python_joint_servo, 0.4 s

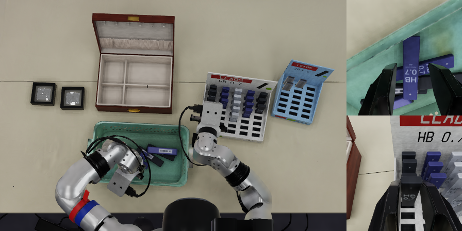R joints -51 -19 34 -2 68 34 -71, 397 -61 116, 90 -12 -43, -13 -99 0, 19. L joints -71 64 -69 -7 44 -71 -56, 224 154 40, 3 3 -100, 51 86 4, 34. Camera 1 35 1367, 28 1 -96, 3 -100 0
right.servo_j([-0.887, -0.339, 0.596, -0.031, 1.186, 0.590, -1.236])
right.gripper.move(0.019)
left.servo_j([-1.246, 1.125, -1.198, -0.120, 0.763, -1.241, -0.979])
left.gripper.move(0.034)

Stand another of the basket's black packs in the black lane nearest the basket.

right.servo_j([-0.871, -0.340, 0.611, -0.016, 1.164, 0.570, -1.208])
right.gripper.move(0.006)
left.servo_j([-1.203, 1.098, -1.185, -0.106, 0.835, -1.225, -0.947])
